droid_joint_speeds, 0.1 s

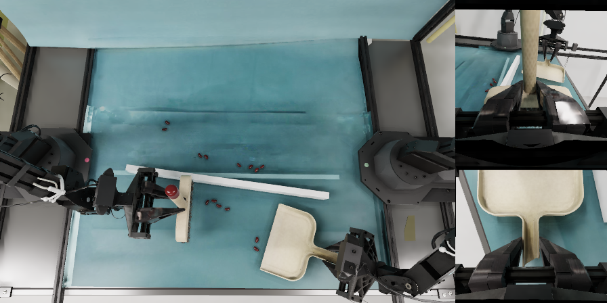R joints 67 5 43 -43 47 116, -230 -254 44, 15 49 -86, 95 -32 -2, 25. L joints -34 8 64 -34 -77 4, -114 103 146, -3 -100 2, -99 3 11, 18. Camera -162 14 795, 25 -2 -97, 1 -100 3

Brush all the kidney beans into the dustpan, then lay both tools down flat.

[0.00, 0.09, 0.00, -0.07, -0.07, 0.10, 1.00, 0.00, 0.15, -0.06, 0.01, -0.01, 0.04, 1.00]
